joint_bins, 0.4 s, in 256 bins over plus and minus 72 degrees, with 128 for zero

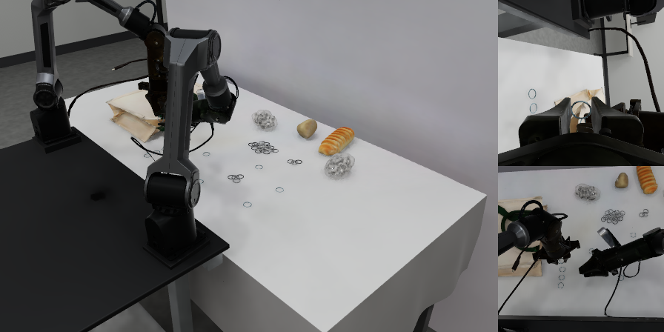R joints 28 120 -55 94 64 -46, 210 71 166, -26 89 -37, 8 41 91, 21. L joints -32 101 -60 4 56 -52, 259 160 136, -2 2 -100, -32 95 3, 21. Camera -383 -967 727, 56 64 -52, 75 -66 0

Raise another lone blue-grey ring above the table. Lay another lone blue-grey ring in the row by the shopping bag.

128 128 128 128 128 128 43 137 156 111 135 119 133 36
